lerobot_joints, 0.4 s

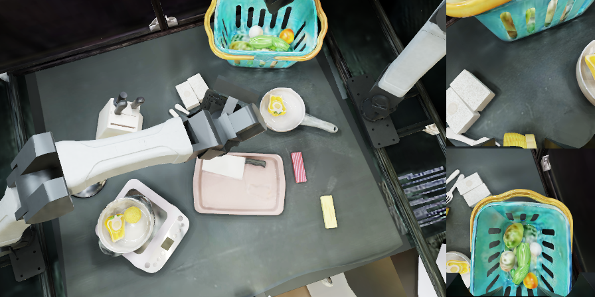R joints -51 97 95 -71 -11 -33, 269 -259 195, 13 33 -94, 94 -35 1, 44. L joints -1 140 116 -41 -35 -36, 99 -71 26, 58 -31 -75, -63 -76 -17, 65. Camera -116 -4 723, 21 -8 -97, -34 -94 0
{"right_j1.pos": -51.1, "right_j2.pos": 96.8, "right_j3.pos": 94.5, "right_j4.pos": -70.5, "right_j5.pos": -11.5, "right_j6.pos": -33.1, "right_grip.pos": 59, "left_j1.pos": -0.7, "left_j2.pos": 140.4, "left_j3.pos": 116.3, "left_j4.pos": -41.5, "left_j5.pos": -34.7, "left_j6.pos": -36.4, "left_grip.pos": 87}

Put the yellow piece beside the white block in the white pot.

{"right_j1.pos": -50.9, "right_j2.pos": 97.9, "right_j3.pos": 95.1, "right_j4.pos": -70.7, "right_j5.pos": -11.0, "right_j6.pos": -33.0, "right_grip.pos": 61, "left_j1.pos": -0.8, "left_j2.pos": 140.4, "left_j3.pos": 115.6, "left_j4.pos": -41.4, "left_j5.pos": -34.3, "left_j6.pos": -36.3, "left_grip.pos": 87}
